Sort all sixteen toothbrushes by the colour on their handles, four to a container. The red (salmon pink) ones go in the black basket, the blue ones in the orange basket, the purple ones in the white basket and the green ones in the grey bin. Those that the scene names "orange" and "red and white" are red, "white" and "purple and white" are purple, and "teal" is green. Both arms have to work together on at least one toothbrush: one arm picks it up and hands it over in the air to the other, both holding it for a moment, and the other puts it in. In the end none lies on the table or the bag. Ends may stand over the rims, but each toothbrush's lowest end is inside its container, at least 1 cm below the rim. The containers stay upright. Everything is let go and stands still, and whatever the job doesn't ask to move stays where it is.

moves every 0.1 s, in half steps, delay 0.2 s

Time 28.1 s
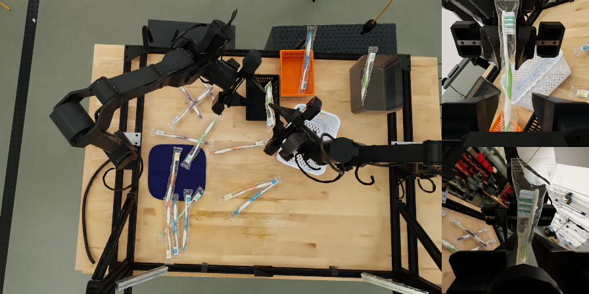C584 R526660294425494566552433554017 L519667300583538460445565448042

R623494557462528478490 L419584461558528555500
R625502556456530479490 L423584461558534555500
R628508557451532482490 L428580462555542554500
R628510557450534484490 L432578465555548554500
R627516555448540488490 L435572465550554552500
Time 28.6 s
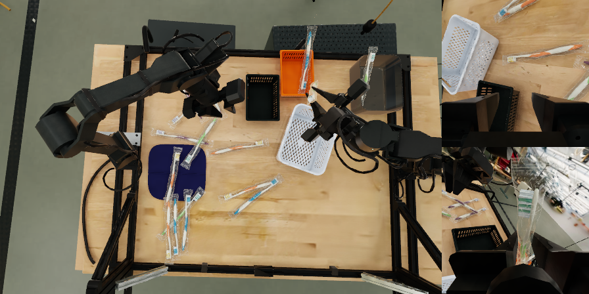C584 R555658305443529577554442561017 L499684293550581471414550491042

R626518553445544492490 L436570467547556552500
R626522553445548496490 L447566475535546542500
R626526553444550499490 L460562481527538533500
R625530552445552503490 L479548491514520517500
R622532551444556506490 L491534496506510506500
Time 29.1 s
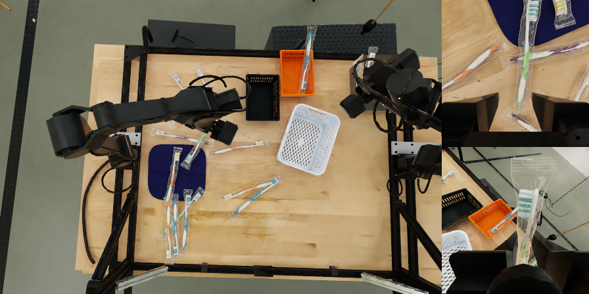C584 R587662319476568569574467558017 L484700285504600495411506544042

R622538551444560506490 L498516501
R621540549443562509490 L499506498
R614550544449560510490
R602556539452558513490
R571570524465542508490
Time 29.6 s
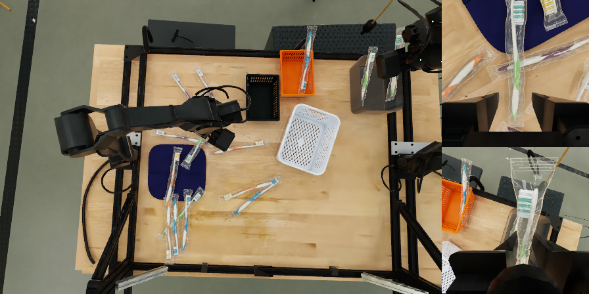C584 R618671332499594535597493522018 L482706284499600499414500550042

R544580512478528505490
R515590498490512503490
R503590494
R498576492
R500562496
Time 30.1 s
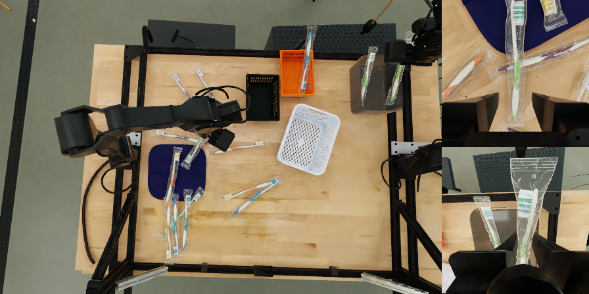C584 R632690336501599514600500495018 L482706284499600499414500550042

R500538500
R500522500
R500508500502500499514
R499504498500500500509
R498500501500500500507
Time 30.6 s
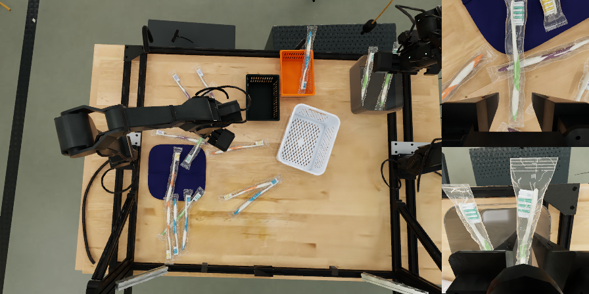C584 R632701335501599514600500495018 L482706284499600499414500550042

hold
hold
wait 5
R499486498 L500508500
R500474496 L500516500
R497446490503496501500 L501530502
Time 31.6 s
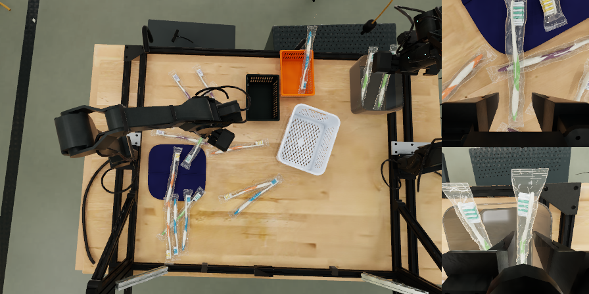C584 R632701335501599514600500495026 L482707284499600499414500550042

R492426486504494503500 L503538501
R473420467507478508511 L502540499
R453426453512466514511 L500536500
R429434434521448521523 L500526500
R417442421524440523517 L500516500
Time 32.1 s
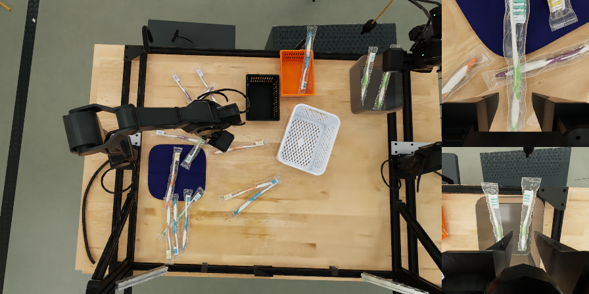C584 R628686330496598518600503504033 L482714284499600499414500550042

R411446415525434525525 L500506500500498500460
R412446416525434528517 L500502500500498500460
R414444415527432528519 L500502500501500502472
R414444415527432528511 L500502500500500500484
R414442415527432528508 L500500500500500500484
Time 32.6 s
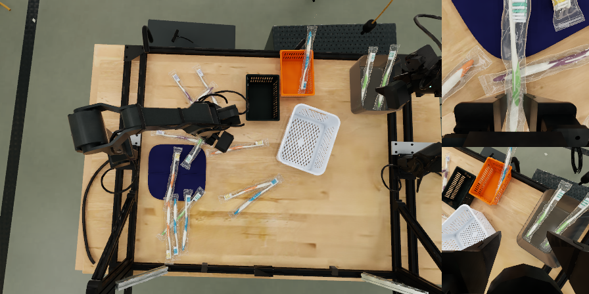C584 R607671310463589526581517556069 L482717284499600499413500550018

R414442415526432529500 L497502499498500501484
R413442414526432531500 L502488499
R415444413526432531500 L500474500
R419444417526436531500 L501450502
R424446421525440532500 L500432500
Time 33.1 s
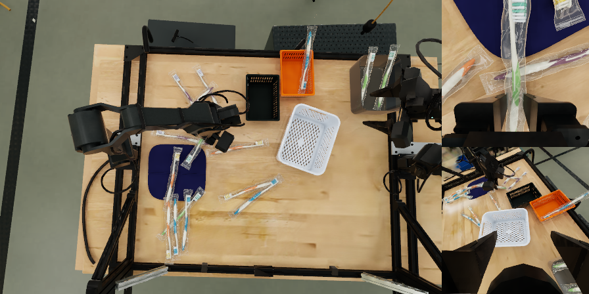C584 R585657289429570512530515594079 L482716284499600499413500550018

R445460443518456524500 L500442500
R465474462513472516500 L498460501
R484490484506488506500 L501480502
R494496494 L503492501
hold
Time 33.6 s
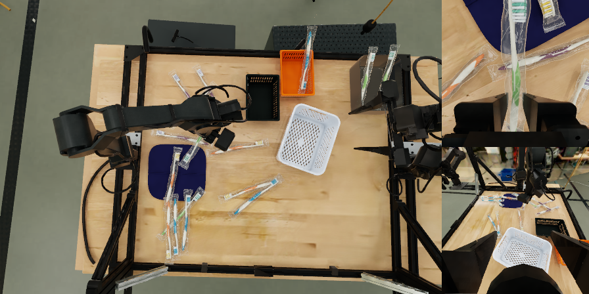C584 R571647274416553491490501599079 L482704284499600498413500550018

hold
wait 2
L505488502500496496490
L510478501498492492490
L538462506491478475490
L560454510483462461490
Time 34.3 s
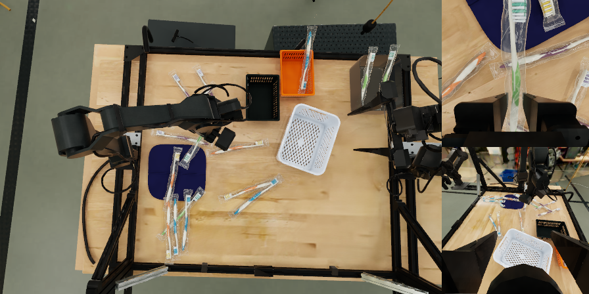C584 R571647274416553491489500599079 L483702284500600499413501549018

R494504506510502501496 L584448515472450447490
R487508510521504504500 L597450517466446439490
R473516522542512513484 L602448519458450437490
R463522532558520518486 L604448518453456437490
R455530539568528524483 L609442519448464435490
